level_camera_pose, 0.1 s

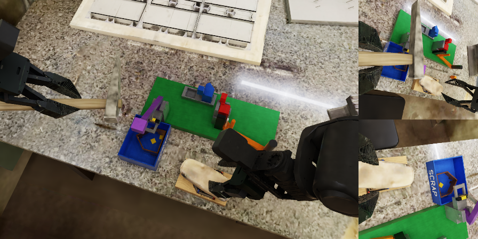R 93 679 172, -40 88 25, 50 -1 86, 47. L -232 542 296, 65 76 1, -1 2 -100, 25. Camera 796, 0 90 43, 100 0 0
R523670293460588525550499586047 L442636324565576501499502400025

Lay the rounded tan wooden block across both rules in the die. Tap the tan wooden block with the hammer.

R522672292460589523551500586088 L432643329564577502502501400000
